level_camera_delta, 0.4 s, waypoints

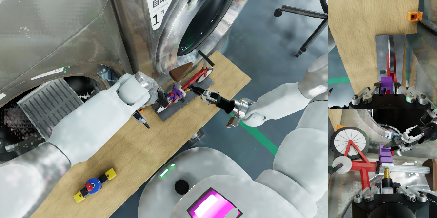R 127 776 346, -90 -18 40, 12 -98 -17, 25. L 23 769 299, 38 88 28, -60 1 80, 25. Camera 1180, 0 95 31, 100 0 0

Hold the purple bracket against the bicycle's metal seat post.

R490498502501502499482 L500500501501499499484
